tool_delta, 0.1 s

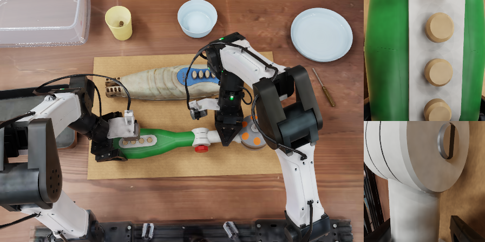R 104 864 235, -6 73 -68, 3 68 73, 45. L -168 890 220, 47 87 -16, 4 -20 -98, 78. Camera 917, -1 95 31, 100 1 0

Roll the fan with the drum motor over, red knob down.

R498503501498501500455 L495497499502497501459
